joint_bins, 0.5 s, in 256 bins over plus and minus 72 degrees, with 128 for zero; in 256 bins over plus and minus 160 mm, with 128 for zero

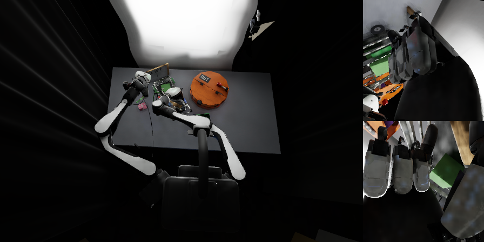R joints -18 -142 124 -69 -83 10, 457 100 70, -2 -6 -100, -92 39 -1, 46, tips 30 111 76, 33 40 82, 25 75 10, 40 75 -2, 55 74 -17. L joints 13 -60 82 27 35 36, 511 310 122, -22 -42 -88, 96 6 -26, 79, tips 29 -128 72, 32 -23 77, 16 -73 11, 30 -72 -4, 44 -72 -18. Camera -34 59 1192, 31 0 -95, 5 -100 2

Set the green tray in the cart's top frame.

135 136 113 132 122 124 142 128 128 128 128 128 128 128 128 128 128 128 128 128 128 128 128 128 128 128 128 128 226 128 128 128 128 128 128 128 128 128 128 128 128 128 128 128
